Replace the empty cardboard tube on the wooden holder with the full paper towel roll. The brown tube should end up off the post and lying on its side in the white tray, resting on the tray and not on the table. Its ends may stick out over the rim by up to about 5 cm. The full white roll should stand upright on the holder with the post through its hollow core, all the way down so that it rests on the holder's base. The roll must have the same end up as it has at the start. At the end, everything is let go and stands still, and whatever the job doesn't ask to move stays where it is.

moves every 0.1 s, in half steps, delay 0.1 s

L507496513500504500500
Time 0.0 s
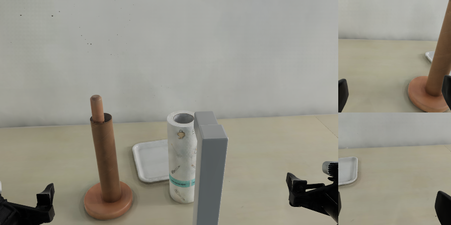C530 R576611367496525597600504503100 L431608356498522597600494503100

L514494525500508500500
L530490547502516502490
L545488562504522502490
L543488560506520503495
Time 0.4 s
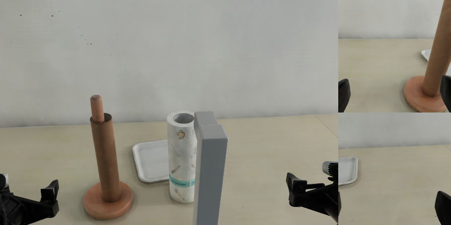C530 R576611367496525597600504503100 L434608362506525597600496495091

L549494558508520503491
L555502559508522505491
L561504559508522503495
L545498540508518501500
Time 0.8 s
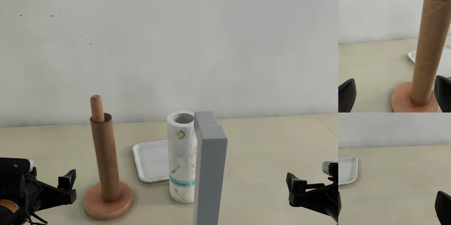C530 R576611367496525597600504503100 L443609372518524596598499482083

L545498532508516499493
L546500530508516499493
L541500532508514499500
L538496529510512499500
